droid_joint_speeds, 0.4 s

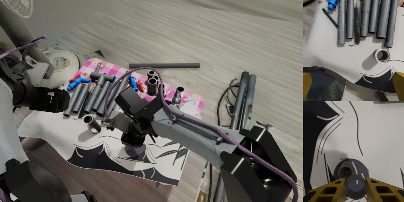R joints 51 108 79 -41 -9 -27, 248 138 83, 10 37 -92, 98 -19 3, 21. L joints 40 83 83 -68 17 37, 276 378 224, 46 1 -89, -2 -100 -1, 94. Camera -11 32 701, 56 7 -83, 12 -99 0

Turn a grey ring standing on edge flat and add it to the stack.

[0.00, 0.01, -0.01, 0.02, -0.02, 0.01, 0.89, 0.00, 0.00, 0.00, 0.00, 0.00, 0.00, 0.00]
